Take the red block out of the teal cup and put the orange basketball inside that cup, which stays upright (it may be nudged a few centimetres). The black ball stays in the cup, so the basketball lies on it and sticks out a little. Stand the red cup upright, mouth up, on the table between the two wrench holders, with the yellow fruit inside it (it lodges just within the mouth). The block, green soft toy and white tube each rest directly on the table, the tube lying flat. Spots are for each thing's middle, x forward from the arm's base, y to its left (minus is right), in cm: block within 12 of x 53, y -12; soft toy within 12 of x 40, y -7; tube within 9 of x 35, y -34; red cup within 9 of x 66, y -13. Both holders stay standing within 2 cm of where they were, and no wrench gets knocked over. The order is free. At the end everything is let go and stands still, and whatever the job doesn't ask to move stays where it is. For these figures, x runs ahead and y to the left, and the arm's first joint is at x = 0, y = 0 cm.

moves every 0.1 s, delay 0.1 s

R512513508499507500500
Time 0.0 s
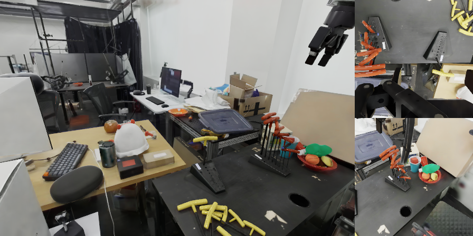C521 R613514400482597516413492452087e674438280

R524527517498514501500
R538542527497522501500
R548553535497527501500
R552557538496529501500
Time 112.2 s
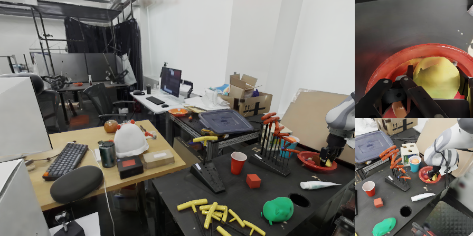C521 R701642445490599497406490468057e692491370

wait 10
R500499498
R500499498
R500499498
R500499498
R500499498
R500499498
R500499499
R500499498
R500499499
R501499499
hold
hold
hold
hold
hold
hold
hold
hold
R501482500
R503466501
R499449497
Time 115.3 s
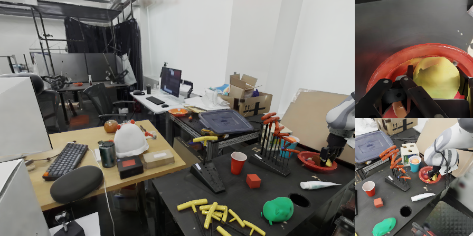C521 R701640446491600498406491468057e692488369

R495439491
R477441476
R460447463498500502490
R445460451498499502490
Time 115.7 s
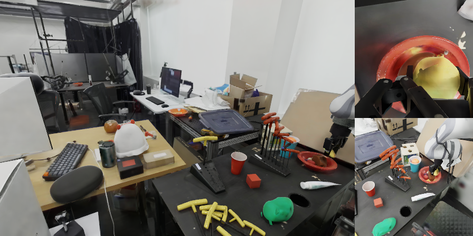C521 R701626445493600498406493467057e690478365

R437469446
R435475445500499501490
R435477446
R436477448502500499490
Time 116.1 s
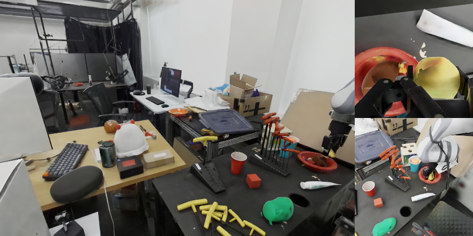C521 R684618430492600496407491465057e683464359

R437475450
R436475454502500499490
R435475458502499499490
R431477468
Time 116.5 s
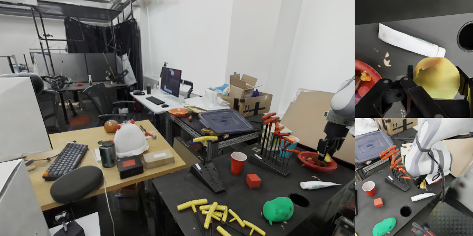C521 R665614414493600496407492464057e673455353

R428480476502499498490
R424484489502499498490
R422488500503499498490
R425493515503499498490
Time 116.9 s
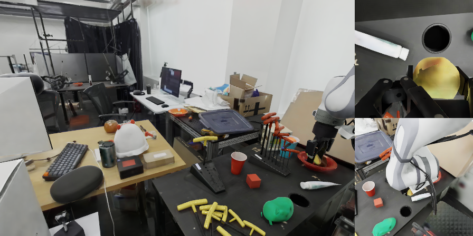C521 R640609405495600496408494461057e660449349

R428498526503499498490
R432504541
R435510552501499499490
R438517559500499498490
